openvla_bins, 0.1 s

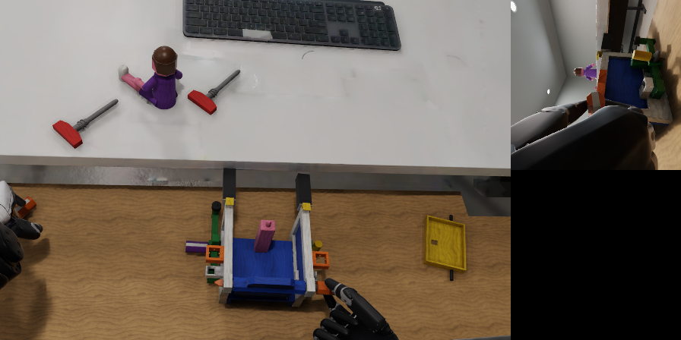R 102 164 815, -47 -81 34, -16 46 87, 16, tips -22 95 166, -23 134 173, -27 102 120, -46 104 116, -64 103 111. L -342 69 852, 21 26 94, -64 -69 33, 43, tips -6 85 166, -5 146 176, 7 99 121, 26 105 118, 44 109 116. Camera 713, 14 -57 -81

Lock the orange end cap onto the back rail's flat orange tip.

128 128 128 118 128 128 0 128 128 128 128 128 128 128 128 128 128 128 128 128 128 128 121 126 130 129 124 120 114 128 128 128 128 128 128 128 128 128 128 128 128 128 128 128
